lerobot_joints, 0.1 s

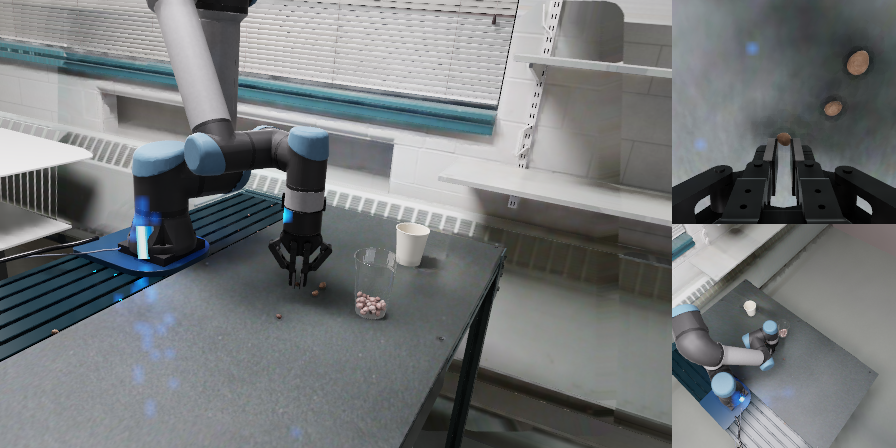R joints -201 -89 144 -145 -91 220, 361 0 50, 0 -1 -100, 88 48 -1, 9. Camera 820 -839 532, -39 85 -35, 89 45 9
{"j1.pos": -201.3, "j2.pos": -89.0, "j3.pos": 143.5, "j4.pos": -144.9, "j5.pos": -90.7, "j6.pos": 219.8, "grip.pos": 11}

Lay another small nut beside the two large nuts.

{"j1.pos": -202.5, "j2.pos": -83.7, "j3.pos": 142.4, "j4.pos": -148.5, "j5.pos": -90.1, "j6.pos": 217.6, "grip.pos": 0}
